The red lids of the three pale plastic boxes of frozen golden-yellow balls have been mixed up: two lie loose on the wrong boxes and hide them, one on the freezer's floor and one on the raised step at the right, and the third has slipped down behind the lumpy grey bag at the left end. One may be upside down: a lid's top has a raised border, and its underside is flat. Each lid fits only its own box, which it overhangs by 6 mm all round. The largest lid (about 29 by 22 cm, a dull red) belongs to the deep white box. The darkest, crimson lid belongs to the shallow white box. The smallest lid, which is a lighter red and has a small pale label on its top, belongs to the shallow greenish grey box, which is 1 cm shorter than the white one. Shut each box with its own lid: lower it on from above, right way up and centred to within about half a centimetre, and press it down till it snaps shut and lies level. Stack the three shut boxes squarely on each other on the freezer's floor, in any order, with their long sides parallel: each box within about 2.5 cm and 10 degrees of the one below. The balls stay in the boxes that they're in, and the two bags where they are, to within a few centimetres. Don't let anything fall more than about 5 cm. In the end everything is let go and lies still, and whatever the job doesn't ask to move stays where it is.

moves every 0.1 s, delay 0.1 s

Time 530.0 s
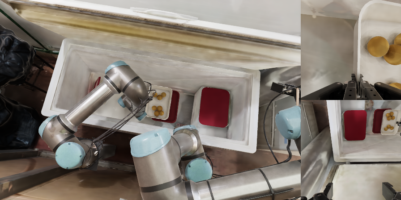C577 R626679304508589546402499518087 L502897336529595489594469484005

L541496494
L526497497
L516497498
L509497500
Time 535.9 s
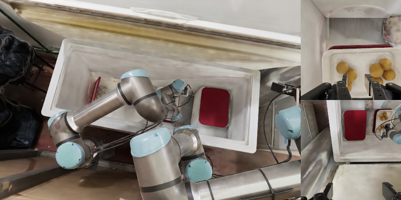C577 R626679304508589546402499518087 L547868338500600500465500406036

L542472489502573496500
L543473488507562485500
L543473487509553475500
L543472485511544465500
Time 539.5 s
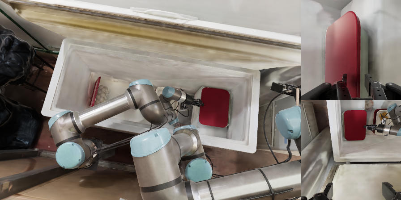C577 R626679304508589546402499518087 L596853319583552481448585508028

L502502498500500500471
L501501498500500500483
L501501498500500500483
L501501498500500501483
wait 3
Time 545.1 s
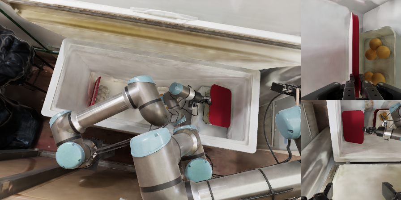C577 R626679304508589546402499518087 L604825317583553481447585508011

L501494500
L501495501
L501496501
L500497501
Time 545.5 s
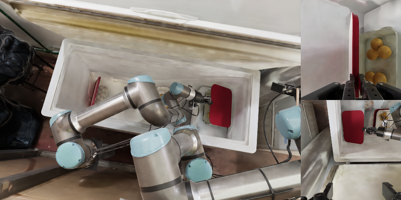C577 R626679304508589546402499518087 L604824317583553481447585509011

hold
hold
hold
hold
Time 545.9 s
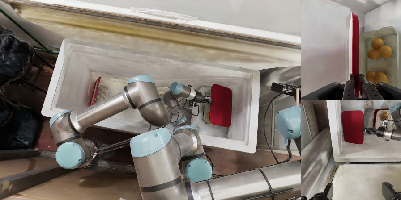C577 R626679304508589546402499518087 L604824317583553482448585509011

hold
L492501501
L485501503
L466501506
L450500509
L430498512
L414497515
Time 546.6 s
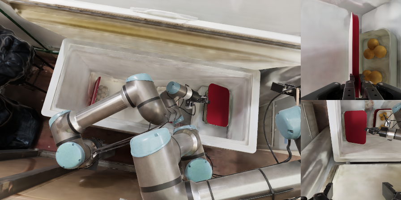C577 R626679304508589546402499518087 L596824319583553482448585509011

L411493515
L412491515
L427490512499500501490
L441490510499499502490
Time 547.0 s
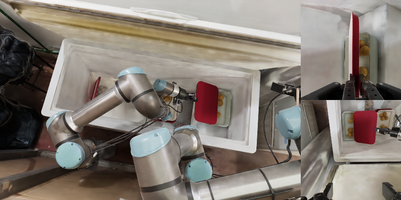C577 R626679304508589546402499518087 L575823323583553482447585509011

L450490508498494508490
L455489508497490514490
L449486509495482524490
L442483511493477532490
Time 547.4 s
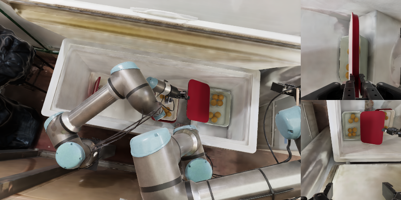C577 R626679304508589546402499518087 L563820325579559485441580504011

L434477512492472539490
L428473511491469543490
L424468511491468546490
L422465511491467547490
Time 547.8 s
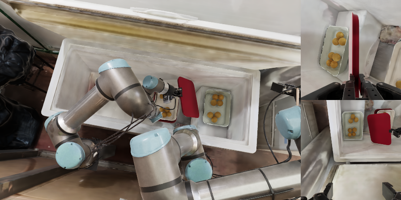C577 R626679304508589546402499518087 L548814329558581497420557482011

L422464510492467547490
L424463509492468546490
L433467508493472540490
L442471507494476535490
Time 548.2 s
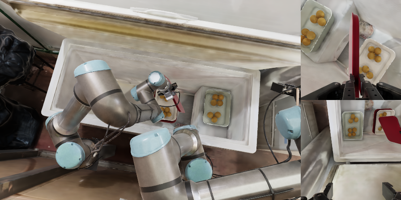C577 R626679304508589546402499518087 L530806332523597502413521456011

L458478505495479525490
L470485503497480517490
L480490502497473510490
L486494502498465505490
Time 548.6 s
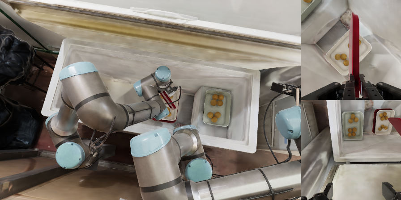C577 R626679304508589546402499518087 L520802334502600500420502440011

L488496502499452502490
L488497503499441501490
L486498503500432500490
L485499503500427500490
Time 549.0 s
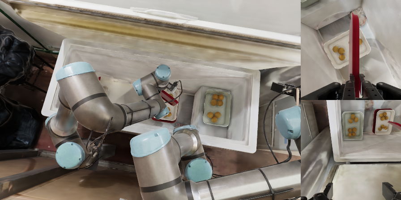C577 R626679304508589546402499518087 L517800334501600500451500413011

L485500503500424500490
L486501502500423500490
L488502502499428500490
L490503502499432500490
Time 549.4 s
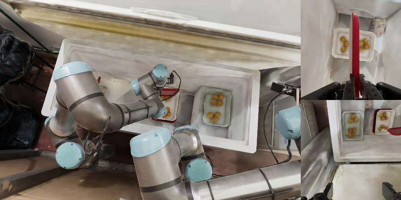C577 R626679304508589546402499518087 L513801335501600500512500401011

L492504501499445500490
L494504501499456500490
L495513500496467495490
L495521500494475491490
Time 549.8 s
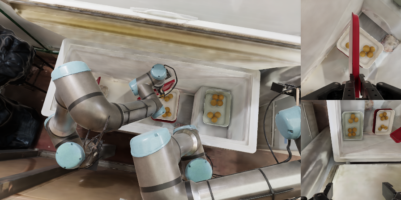C577 R626679304508589546402499518087 L512801335501600500554499416011

L498541499489477482490
L502558498486477475490
L505574497482474467490
L507585497480472462490
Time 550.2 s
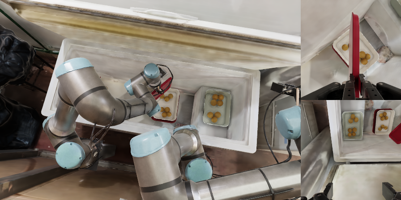C577 R626679304508589546402499518087 L512812335518598492568482429011

L507591496478470459490
L507593496477469458490
L506594495477469457490
L506594495477469457490
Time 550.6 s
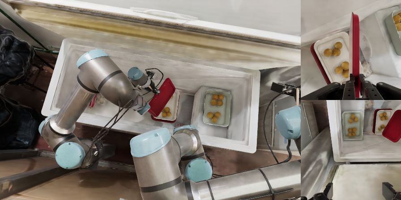C577 R626679304508589546402499518087 L515834335553583484571446454011

L504588494479472460490
L502582493480474463490
L500567493484480470490
L498553493487484476490
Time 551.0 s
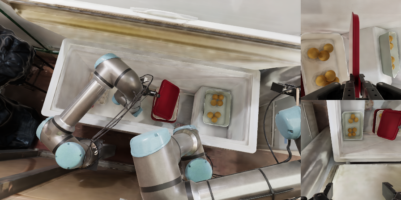C577 R626679304508589546402499518087 L518854335580558488556419482011

L497536494491490485490
L498522495495494491490
L498513497497497495490
L499507498499498498490
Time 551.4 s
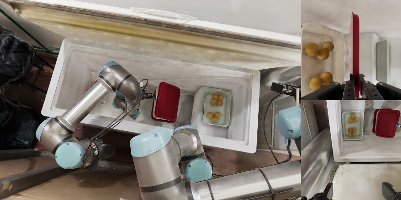C577 R626679304508589546402499518087 L517862334588547491547412492011

L499504499
L499503499
L499502499
hold
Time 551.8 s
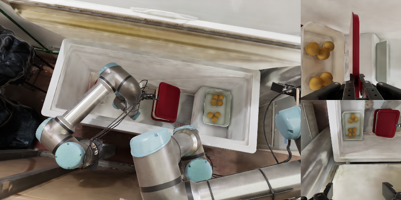C577 R626679304508589546402499518087 L517863334588546492546411493011

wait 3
L502506499500499500490
L504513498501498500490
L501521498501498501490
L498527499501498502490
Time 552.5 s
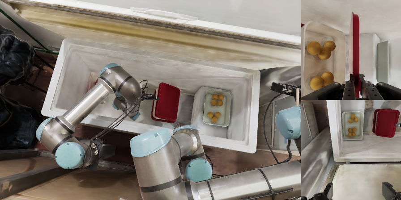C577 R626679304508589546402499518087 L517865333588547493546412493011

L494531500501499505514
L491534501501499507507
L490536502501500510509
L490537502502500511508
